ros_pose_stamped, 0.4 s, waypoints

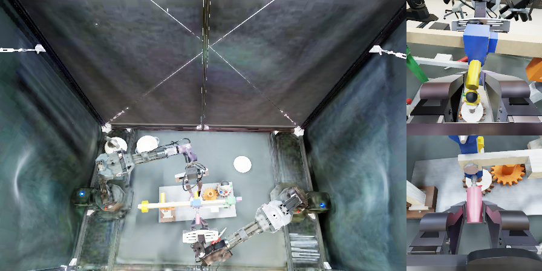R -112 17 127, 68 14 -72, 8 -99 -11, 19. L -10 29 206, -86 -20 -47, -24 97 2, 17. Camera -232 12 1256, 45 -1 -90, 1 -100 2
right_pose: {position: {x: -0.1116, y: 0.0173, z: 0.1267}, orientation: {x: -0.926, y: -0.018, z: -0.370, w: 0.068}}
right_gripper: {position: 0.0190}
left_pose: {position: {x: -0.0098, y: 0.0290, z: 0.2061}, orientation: {x: 0.108, y: -0.852, z: 0.055, w: 0.510}}
left_gripper: {position: 0.0170}

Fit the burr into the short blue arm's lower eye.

right_pose: {position: {x: -0.0976, y: 0.0181, z: 0.1349}, orientation: {x: -0.926, y: -0.016, z: -0.370, w: 0.073}}
right_gripper: {position: 0.0000}
left_pose: {position: {x: -0.0116, y: 0.0279, z: 0.2041}, orientation: {x: 0.104, y: -0.852, z: 0.053, w: 0.510}}
left_gripper: {position: 0.0021}
